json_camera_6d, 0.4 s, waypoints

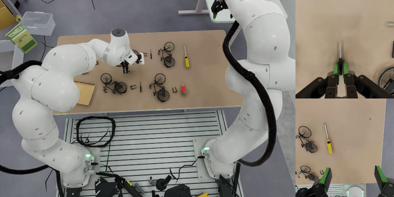R 397 -429 976, 0 41 91, 100 -3 1, 81. L -137 -179 1194, 1 41 91, 9 91 -41, 6. Camera 1028, 0 -41 -91
{"right": {"position": [0.397, -0.429, 0.976], "rotation": [-0.036, -0.913, 0.406, 0.999, -0.034, 0.012], "gripper": 0.081}, "left": {"position": [-0.137, -0.179, 1.194], "rotation": [0.996, -0.087, 0.031, 0.092, 0.908, -0.409], "gripper": 0.006}}

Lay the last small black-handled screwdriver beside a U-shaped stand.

{"right": {"position": [0.397, -0.429, 0.976], "rotation": [-0.040, -0.914, 0.404, 0.999, -0.039, 0.010], "gripper": 0.081}, "left": {"position": [-0.157, -0.197, 1.168], "rotation": [0.974, -0.209, 0.087, 0.227, 0.888, -0.401], "gripper": 0.000}}
